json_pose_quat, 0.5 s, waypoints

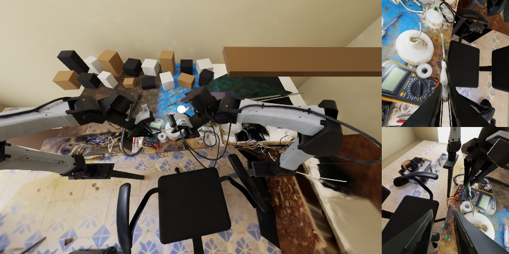R 115 23 220, -30 78 -55, 93 37 1, 36. L 148 151 168, -10 -59 -80, -90 -29 32, 12. Camera -68 -34 657, 45 -2 -89, -1 -100 1
{"right": {"position": [0.115, 0.023, 0.220], "rotation": [0.387, -0.491, -0.732, -0.270], "gripper": 0.036}, "left": {"position": [0.148, 0.151, 0.168], "rotation": [0.289, 0.792, -0.522, 0.130], "gripper": 0.012}}

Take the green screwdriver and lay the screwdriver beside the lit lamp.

{"right": {"position": [0.082, -0.045, 0.216], "rotation": [0.381, -0.496, -0.733, -0.270], "gripper": 0.050}, "left": {"position": [0.228, 0.129, 0.158], "rotation": [0.283, 0.790, -0.521, 0.154], "gripper": 0.000}}
